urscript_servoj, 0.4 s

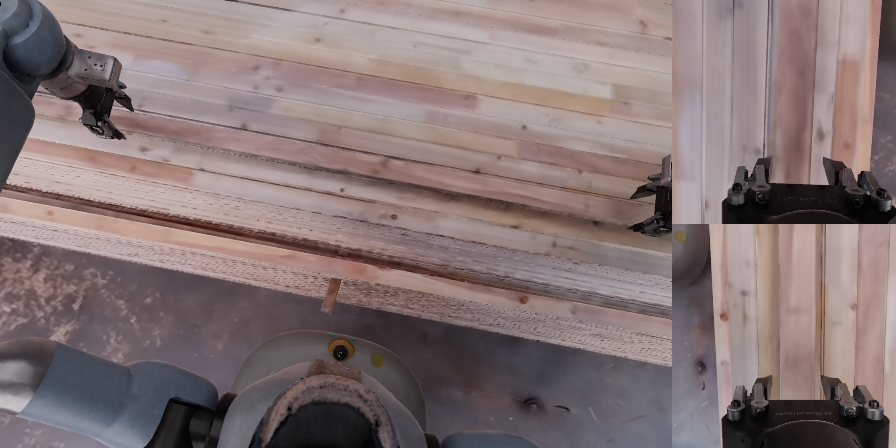R joints -76 -41 42 82 41 -1 -79, 463 -459 826, 9 0 -100, 100 0 9, 54. L joints 75 43 -39 -81 -43 1 79, 459 463 826, 9 0 -100, -100 -1 -9, 54. Camera 140 8 1628, 25 5 -97, 19 -98 0
servoj([-1.3274, -0.7234, 0.7255, 1.4278, 0.7088, -0.0217, -1.3746]) # right
rq_move(122) # right
servoj([1.3027, 0.7585, -0.6868, -1.4219, -0.7454, 0.0191, 1.3714]) # left
rq_move(121) # left

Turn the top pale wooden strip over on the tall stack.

servoj([-0.9537, -0.6764, 0.4767, 1.6817, 0.6803, -0.0579, -1.3303]) # right
rq_move(121) # right
servoj([0.9488, 0.7241, -0.4492, -1.6669, -0.7266, 0.0401, 1.3188]) # left
rq_move(130) # left
